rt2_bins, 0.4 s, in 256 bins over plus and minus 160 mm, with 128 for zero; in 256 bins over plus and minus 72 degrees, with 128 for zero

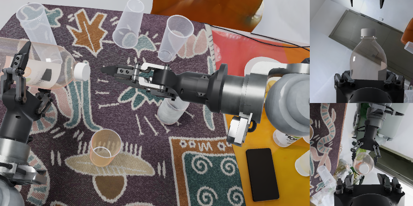R 482 84 333, 41 81 -43, -24 55 80, 63. L 562 206 264, 95 -26 17, 2 -48 -88, 82. Camera 153 202 845, 45 -30 -84, -14 -95 27

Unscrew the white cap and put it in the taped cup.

0 135 144 117 128 128 128 111 128 128 128 128 128 128 50
